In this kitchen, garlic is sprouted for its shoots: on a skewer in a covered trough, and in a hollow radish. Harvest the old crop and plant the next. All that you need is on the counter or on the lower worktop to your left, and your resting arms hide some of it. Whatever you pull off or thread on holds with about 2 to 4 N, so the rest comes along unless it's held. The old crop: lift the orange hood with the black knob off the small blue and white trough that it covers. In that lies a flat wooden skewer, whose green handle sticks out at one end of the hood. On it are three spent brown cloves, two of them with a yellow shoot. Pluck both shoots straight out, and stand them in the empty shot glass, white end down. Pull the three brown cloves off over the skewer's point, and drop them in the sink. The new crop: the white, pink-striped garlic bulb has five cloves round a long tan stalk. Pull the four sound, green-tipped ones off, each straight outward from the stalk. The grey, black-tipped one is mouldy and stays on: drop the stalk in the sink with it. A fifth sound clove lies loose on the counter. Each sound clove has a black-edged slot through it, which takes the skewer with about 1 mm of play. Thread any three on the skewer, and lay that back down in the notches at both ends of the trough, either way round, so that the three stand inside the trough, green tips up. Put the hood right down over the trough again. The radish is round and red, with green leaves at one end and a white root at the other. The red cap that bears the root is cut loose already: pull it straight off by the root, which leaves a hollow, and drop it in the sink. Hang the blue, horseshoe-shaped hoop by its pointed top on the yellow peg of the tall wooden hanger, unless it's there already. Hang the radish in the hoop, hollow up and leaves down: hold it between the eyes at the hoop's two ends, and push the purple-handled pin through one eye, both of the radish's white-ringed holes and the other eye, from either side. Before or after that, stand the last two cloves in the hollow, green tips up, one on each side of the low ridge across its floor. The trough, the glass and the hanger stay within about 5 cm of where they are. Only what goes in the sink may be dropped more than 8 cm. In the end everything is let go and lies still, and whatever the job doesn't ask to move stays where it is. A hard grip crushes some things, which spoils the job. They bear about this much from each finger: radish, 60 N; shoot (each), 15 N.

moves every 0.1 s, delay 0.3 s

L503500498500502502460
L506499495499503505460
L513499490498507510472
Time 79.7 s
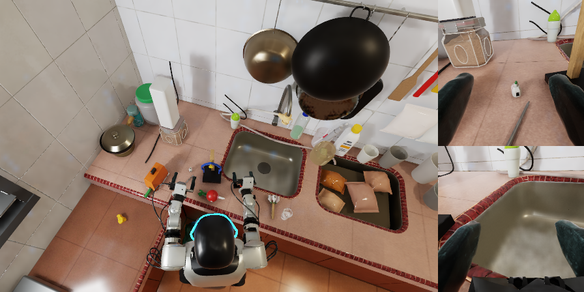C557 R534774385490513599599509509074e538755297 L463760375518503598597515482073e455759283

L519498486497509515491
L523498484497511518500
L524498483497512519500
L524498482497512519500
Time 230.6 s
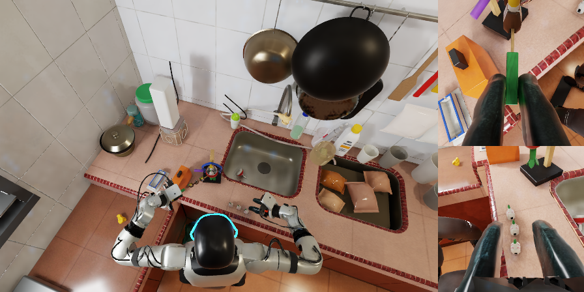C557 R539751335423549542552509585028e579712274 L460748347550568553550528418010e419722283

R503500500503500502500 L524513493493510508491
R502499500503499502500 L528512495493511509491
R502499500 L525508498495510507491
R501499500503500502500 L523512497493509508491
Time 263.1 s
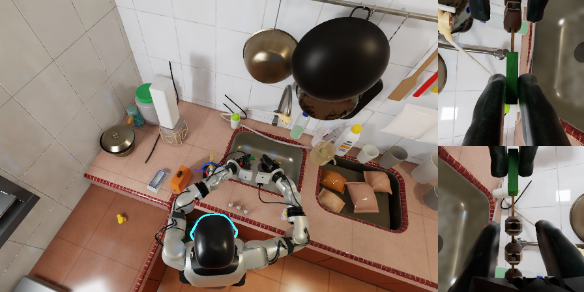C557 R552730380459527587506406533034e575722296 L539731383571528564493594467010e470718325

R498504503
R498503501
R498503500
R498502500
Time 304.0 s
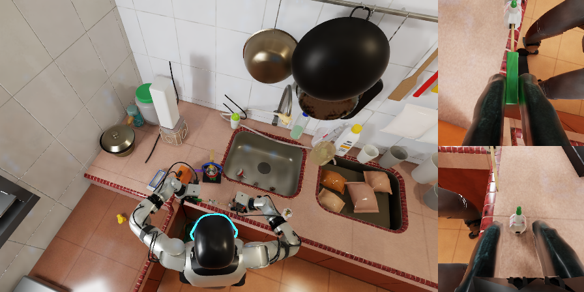C557 R519776342426564521528500596028e570736292 L477765343554584491487498401010e430719309

R497505501
R499504501
R500502501
hold
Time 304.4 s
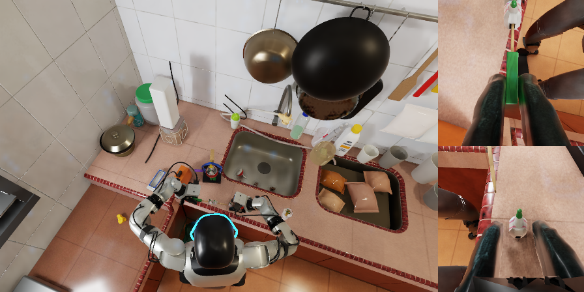C557 R517778342426564522528499596028e569738293 L477765343554584491487498401010e430719309

hold
hold
R501501500500500500472
R501501500500500500472
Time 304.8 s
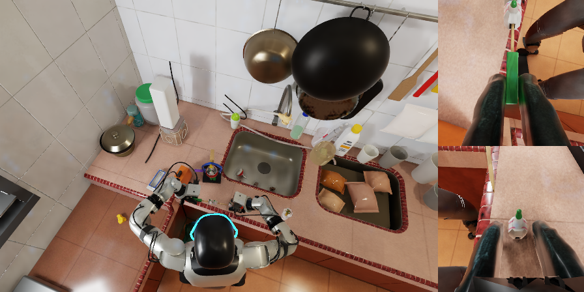C557 R517778343427564522528499596028e569738293 L477765343554584491487498401010e430719309

R500501500500500500484
R500501499499500500484
R500501499499500500484
R501493499
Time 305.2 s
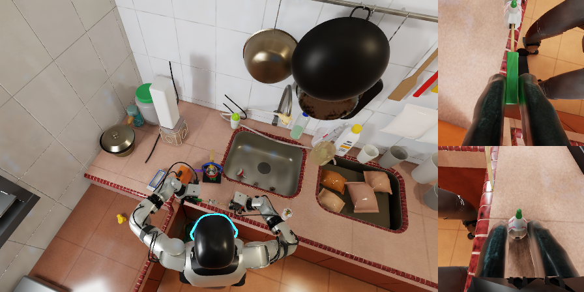C557 R517779343427564522528499596017e569738293 L477765343554584491487498401010e430719309

R501485499
R505478494500495504490
R508474490502490508490
R510477490502489509490
R510482491502490508490
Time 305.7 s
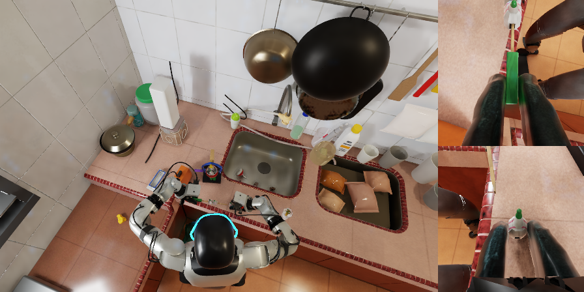C557 R518776342427565520527500596017e570737293 L477765343554584491487498401010e430719309

R508488494501493506490
R506491496501496504490
R504494499501498503490
R502497500
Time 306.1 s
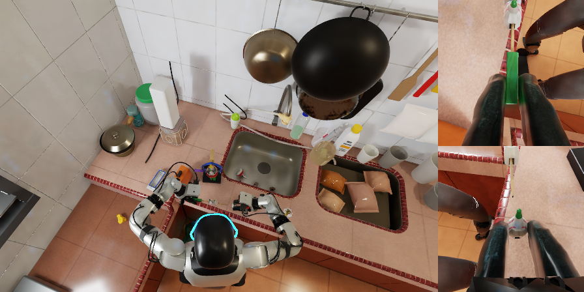C557 R521770339419558511515501599017e572734292 L477765343554584491487498401010e430719309

R502498500
hold
R501498500
hold
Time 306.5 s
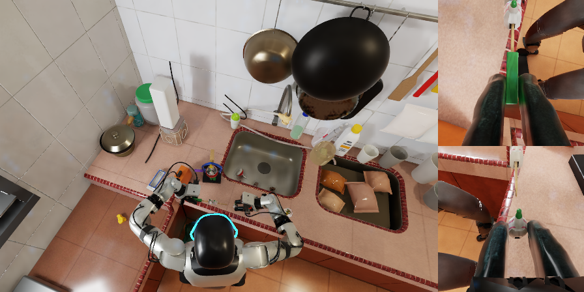C557 R522769338418556509512501599017e572734291 L477765343554584491487498401010e430719309

hold
hold
hold
hold
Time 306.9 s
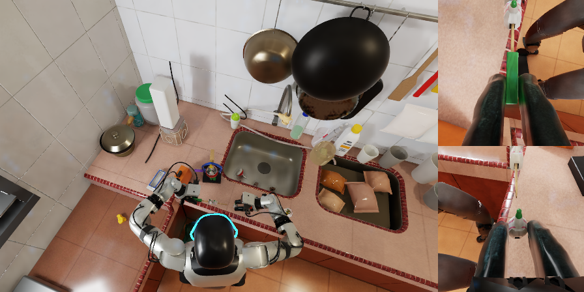C557 R522768338417555509512501599017e572734291 L477765343554584491487498401010e430719309

R499500501
R497500501
R493500501499500499490
R489500501
R487500501
R488500501500499499490
R489500501
R490500501
R490500501
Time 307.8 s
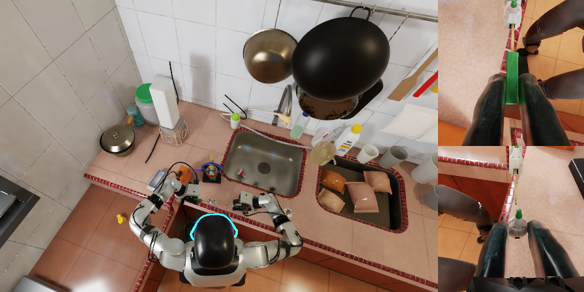C557 R519768338417556509512501599017e572734292 L477765343554584491487498401010e430719309

R490500501
R490500501
R490500501
R492500501
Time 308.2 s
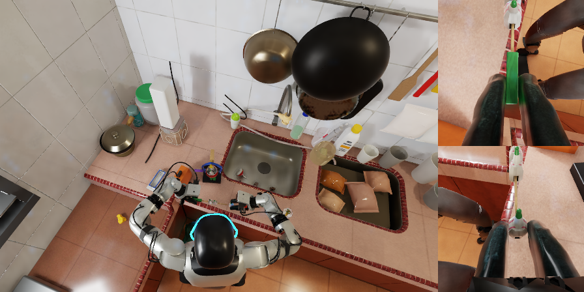C557 R516767339418556509512501599017e571735293 L477765343554584491487498401010e430719309

R494501500
R496501500
R496500500
R497500500
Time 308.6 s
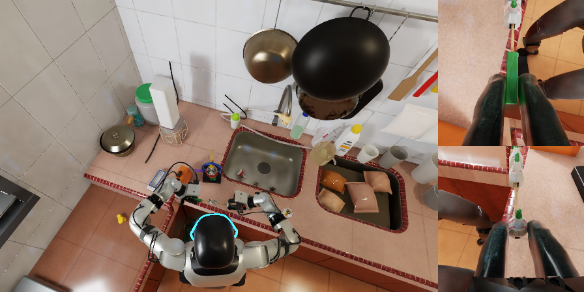C557 R514767339418556509512502599017e570735294 L477765343554584491487498401010e430719309

R497500500
hold
hold
hold
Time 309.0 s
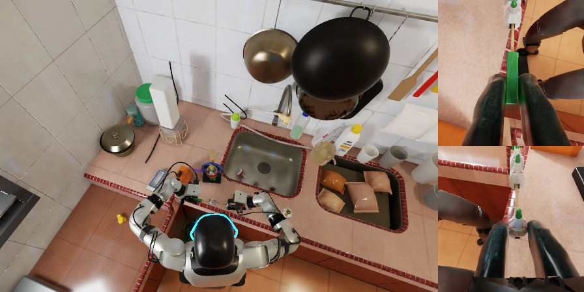C557 R514767339418556509512501599017e570735294 L477765343554584491487498401010e430719309

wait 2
R494499501
R489499502499501499490
R485499502
R486499501
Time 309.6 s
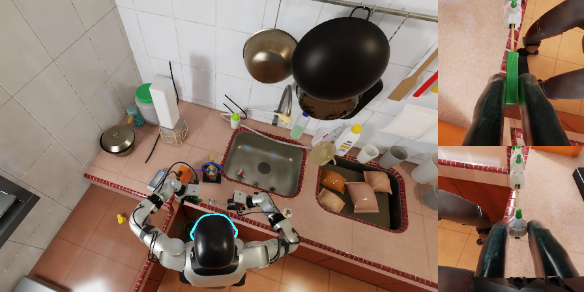C557 R513767339418557509511501599017e570735295 L477765343554584491487498401010e430719309

R487498501
R489498501499501500490
R490499501
R490499500
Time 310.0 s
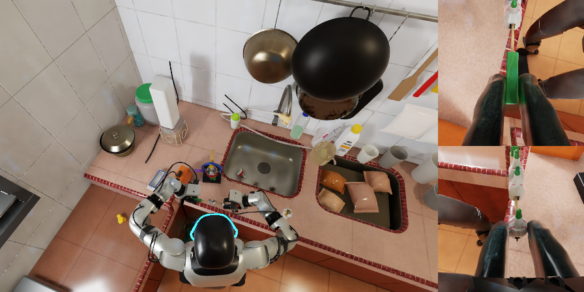C557 R508767340419558509512502599017e568736297 L477765343554584491488498401010e430719309

R492498500
R493498500
R493498500
R494498500
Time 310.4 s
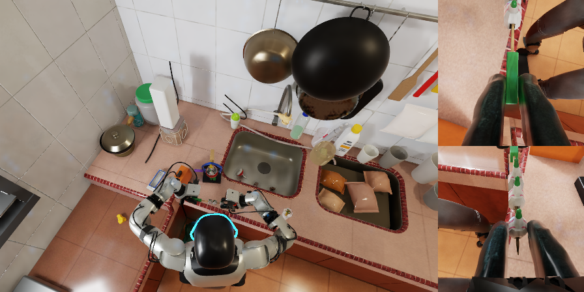C557 R505767340419558510514502599017e567737299 L477765344554584492488498401010e430719309

R496499499
R497499499
R497499499
R498499499
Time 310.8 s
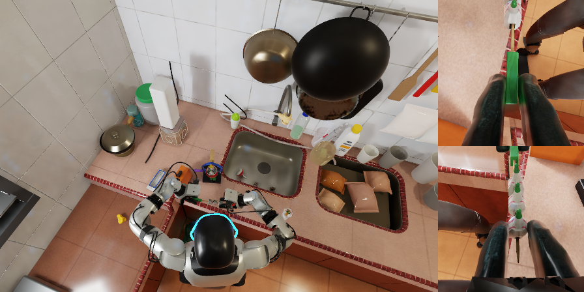C557 R504766340420559510514502599017e566737299 L477765344554584492488498401010e430719309

R498499499
R498499499
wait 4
R500499500500500500514
R500499500500501500512
R500500500500501500509
R502501501
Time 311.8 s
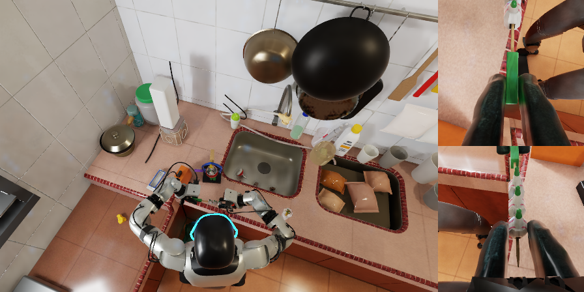C557 R503766340419558509513503599018e566737300 L477765343554584491487498401010e430719309

R502501501
R502501501
R502501501
hold
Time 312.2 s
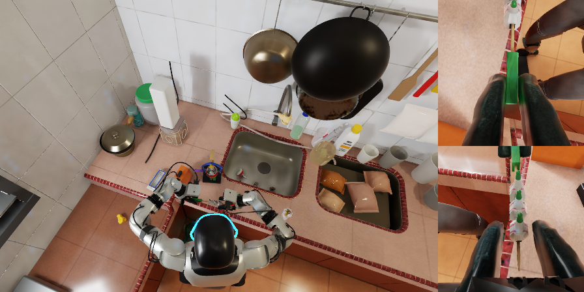C557 R503766340419557509513502599028e566737300 L478765343554584491487498401010e430719309

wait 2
R504497500
R508493499
R515485497 L498499501
R520477495500500501500 L496498501
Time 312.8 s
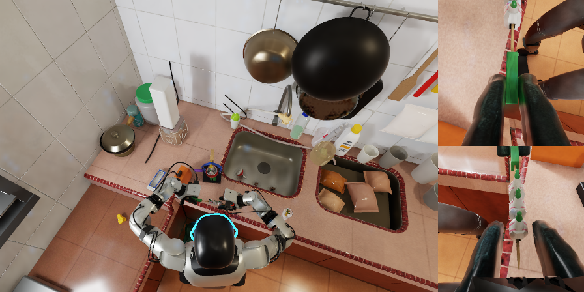C557 R503766340419558510514502599028e566737299 L477765343554584491487498401010e430719309

R526473496501503503500 L491496501
R528472496502505504500 L487494501
R521477498503504504500 L489494500
R518477499504503504500 L485493500500498498491
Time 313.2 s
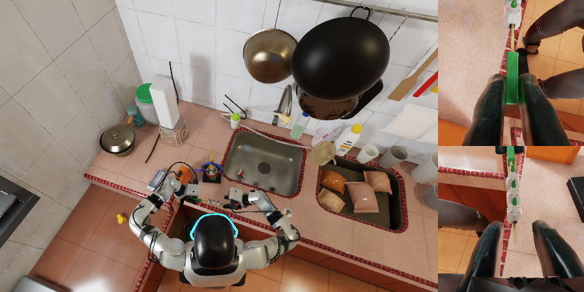C557 R509762340420559511516502599028e569734298 L477765343554584491488498401010e430719309

R519478498504503504500 L480492500501496496491
R515484499503503503500 L474490501503491492491
R507488500503501502500 L472488502505487490491
R501493500 L471486504506484488491
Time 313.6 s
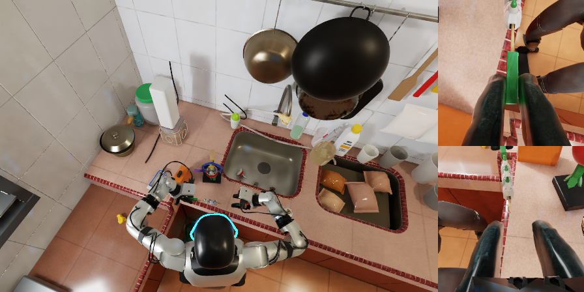C557 R519755339419556518523501597028e575728291 L471763343554584493489499401010e427717305

R501497500 L472485506506484487491
L472485507506483486491
L470485507506482487491
L469485508506482487491
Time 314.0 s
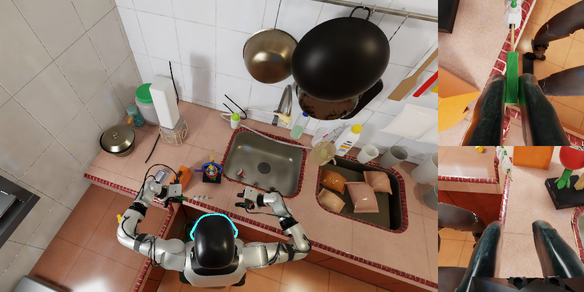C557 R522751339419554521525499597028e576726288 L461760343561579504504502400010e422715297

L469485509505482487491
L467487510504481488491
L466488510502480489491
L465491510500479491491
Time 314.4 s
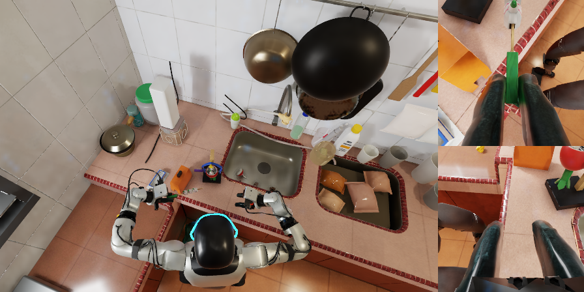C557 R522751339418554521524499597028e576726288 L449756344569568524528506404010e419713289

L464494510499478492491
L465500511497478495491
L465505511495478496491
L467513512492478499491
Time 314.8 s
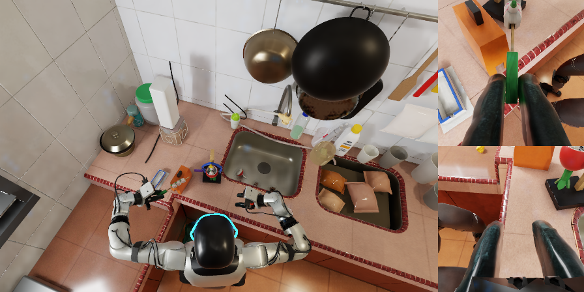C557 R522751339418554521524499597028e576726288 L437753347569559542550503414010e419713286

L470519512491479502491
L472525511490480506491
L475530506489483508491
L480525503491487507491
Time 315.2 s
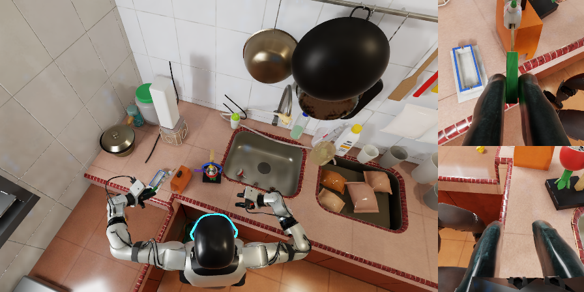C557 R522751339418554521524499597028e576726288 L427755351559559555570496429010e419714287

L484522502492490506491
L486520501494492506491
L488519501494493506491
L489516500495494506491
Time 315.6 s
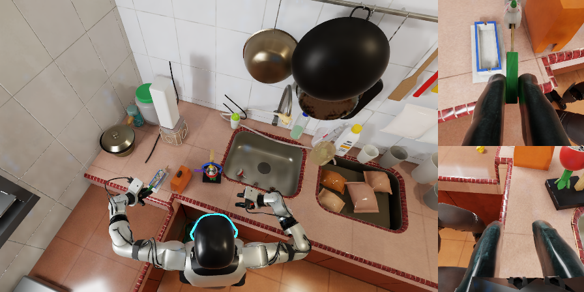C557 R522751339418554521524499597028e576726288 L421763355545568558582494443010e420716290

L490513500496494505491
L491511498497496504491
L493510498497496503491
L493510499497497504491
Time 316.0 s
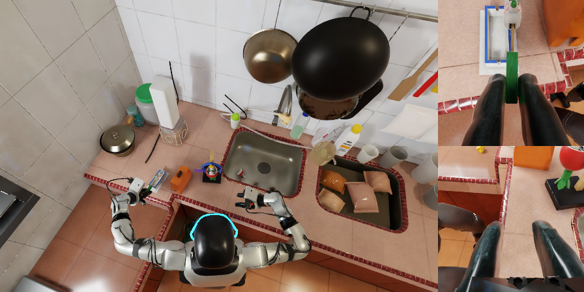C557 R522751339418554521524499597028e576726288 L418767356538572558586495449010e420718291

L493509499497497503491
L494508498497498503491
L493508498497497503491
L494506498498498503491
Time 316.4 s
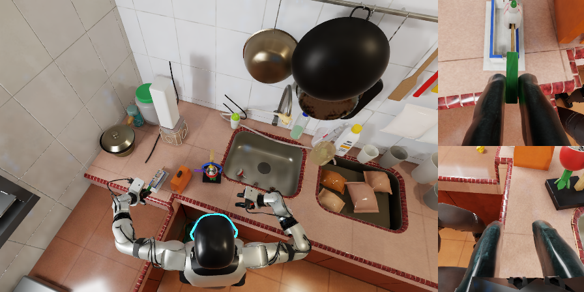C557 R522751339418554521524499597028e576726288 L417770357533575558588497453010e420719292

L495505498
L496504497
L496503497
L496503497
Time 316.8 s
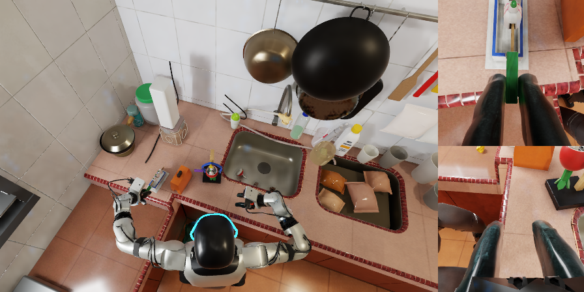C557 R522751339418554521524499597028e576726288 L416771357531576557589497455010e421719293

L496503496
L497503497
L498502498
L498501499
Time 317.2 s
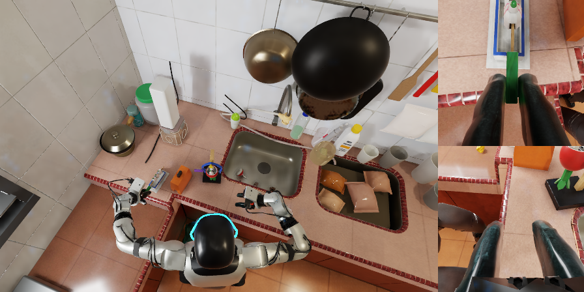C557 R522751339418554521524499597028e576726288 L416772357530576557589498455010e421719293

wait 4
L499503499
L499506499
L499506499
L501506500
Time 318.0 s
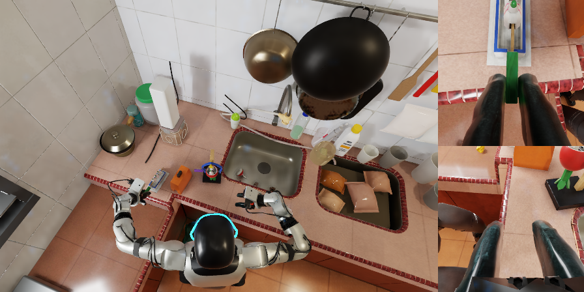C557 R522751339418554521524499597028e576726288 L415772356530577557589498455010e421720293

L501506500
L502506500
L501506500
L501504500
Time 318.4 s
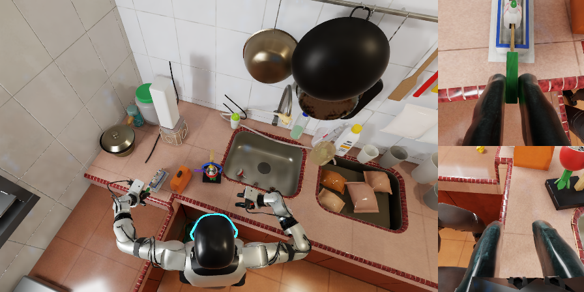C557 R522751339418554521524499597028e576726288 L414774356529577557590499456010e421720293

L501503500
L502502500
L502502500
L502501500
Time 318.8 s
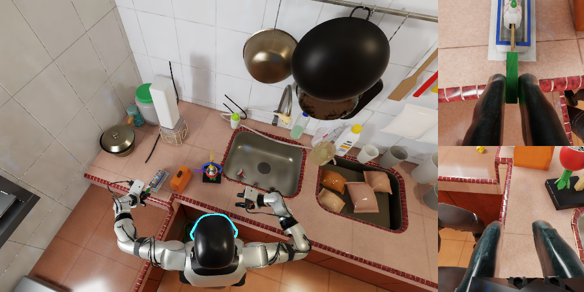C557 R522751339418554521524499597028e576726288 L414775356529577557590499456010e421721293

L502501500
L502501500
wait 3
L501503500
L501506500
L500506501
L498504500
L498504500
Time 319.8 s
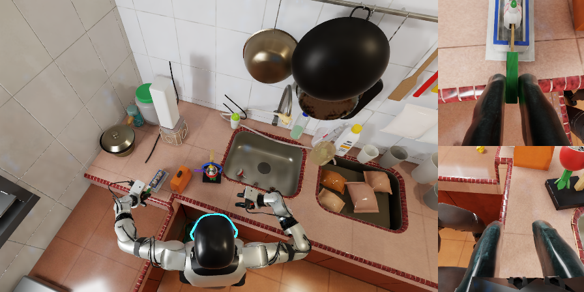C557 R522751339418554521524499597028e576726288 L415776356530577556589498455010e421722293

L500504500
L500505500
L499503500
L499502500
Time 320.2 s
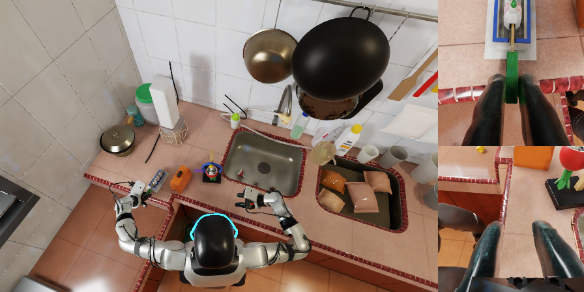C557 R522751339418554521524499597028e576726288 L415778356530577557590498455010e422723294

hold
hold
hold
L500500500500500500517
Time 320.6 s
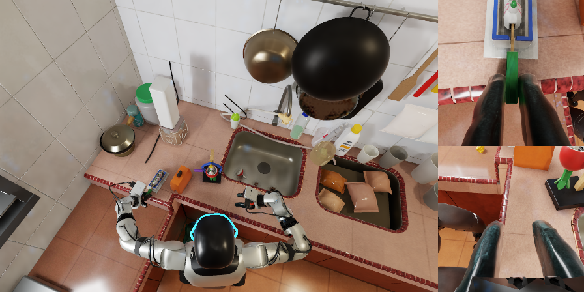C557 R522751339418554521524499597028e576726288 L415779356529577557590499455010e422724294

L500500500500500500517
L500500500500500500512
hold
hold
hold
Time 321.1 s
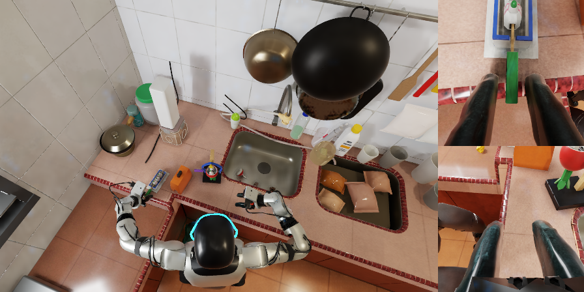C557 R522751339418554521524499597028e576726288 L415779356529577557590499455025e422724294

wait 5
L499496498
L498492496
L498482493
L500474492501500498500
L514467498504500496500
L528466505506500494500
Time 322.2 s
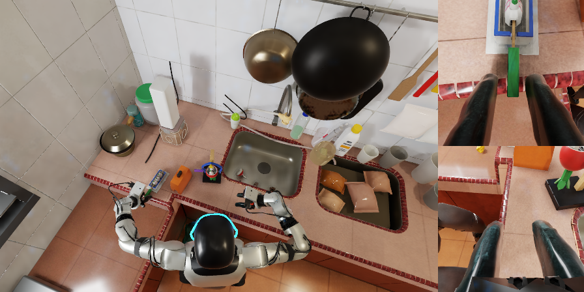C557 R522751339418554521524499597028e576726288 L414778355529578556589499455026e421722293

L543464512508501492500
L550464515510501492500
L553464516511501492500
L554463517512501492500
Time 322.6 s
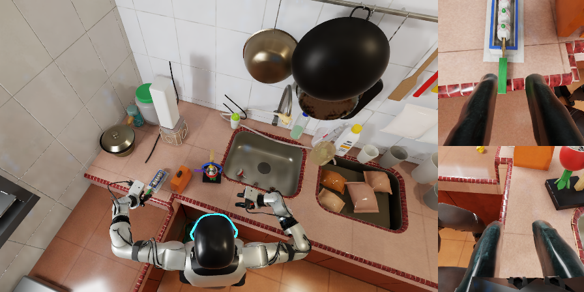C557 R522751339418554521524499597028e576726288 L416769353530576558589499455026e419716288

L548468516511500493500
L541471515511500494500
L535475513510500495500
L525482509507500496500
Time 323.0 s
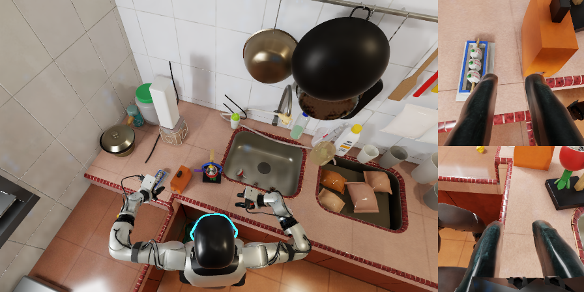C557 R522751339418554521524499597028e576726288 L433758359536566566589497454026e419712286

L521488509506500497500
L519492510506500498500
L520493511506500498500
L515493510506500499500
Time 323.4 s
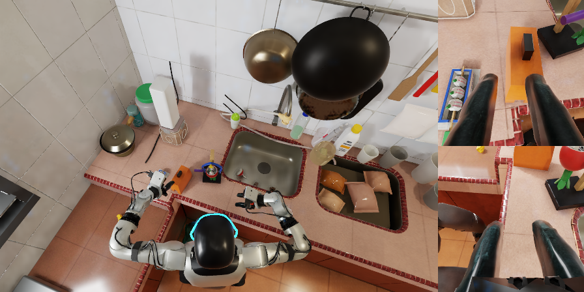C557 R522751339418554521524499597028e576726288 L446752364538557573589498454026e419713287

L512493508505500499500
L508493506504501499500
L507495505504501499500
L506497506504501500500
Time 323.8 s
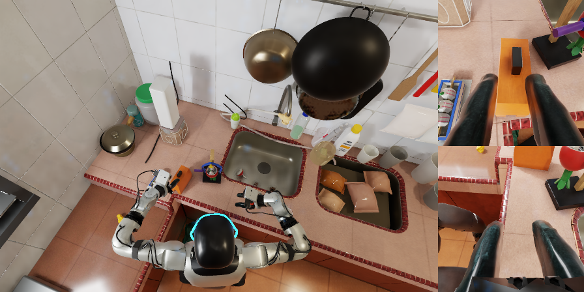C557 R522751339418554521524499597028e576726288 L451752366540553575589497455026e419716290

L505499506503500500500
L504501505
L504499505
L503497504
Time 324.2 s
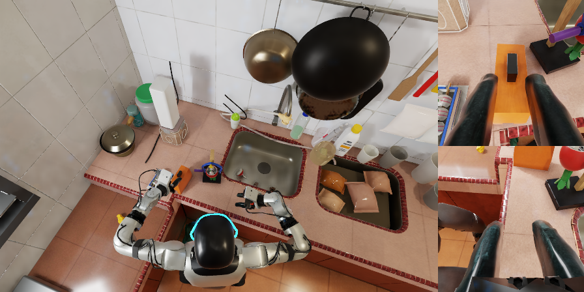C557 R522751339418554521524499597028e576726288 L453752368540551576589498454026e420717291

L502496503
L501496502
L501495502
L502495502
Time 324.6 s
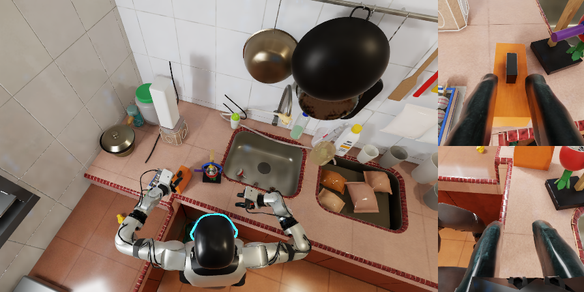C557 R522751339418554521524499597028e576726288 L454753369540551576589498455026e420719292

L502495502
L502495501
L502496501
L501497501
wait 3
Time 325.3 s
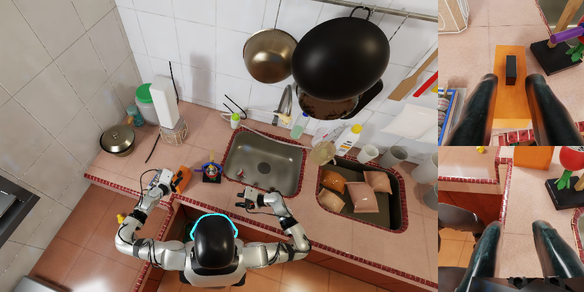C557 R522751339418554521524499597028e576726288 L454753369540550577589498454026e420719292

hold
L502502503
L504504507
L504506508
L502508507
L501509506
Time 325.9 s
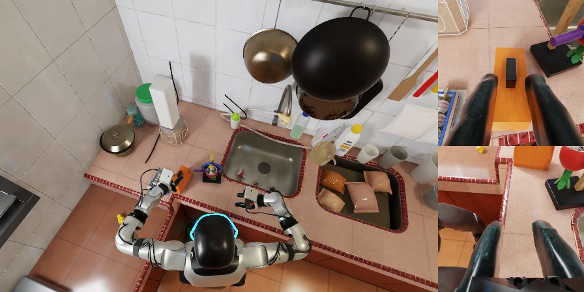C557 R522751339418554521524499597028e576726288 L455752370540549577589498454026e421719293

L502508505
L502508504
L502507504
L502506504500501501500
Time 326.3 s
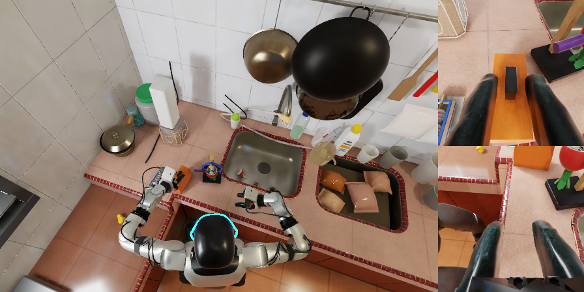C557 R522751339418554521524499597028e576726288 L457754373540549577589498454026e422722295

L501504502
L500503500
hold
hold
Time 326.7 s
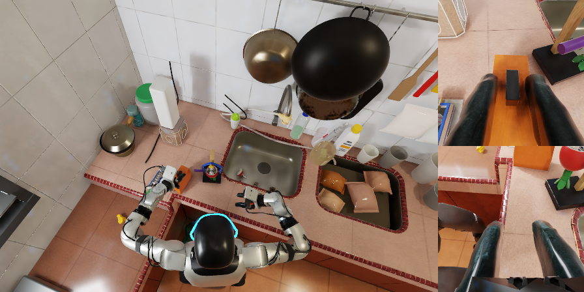C557 R522751339418554521524499597028e576726288 L457755375540549577589499455026e423723297

L501502499
L501502499
hold
hold
hold
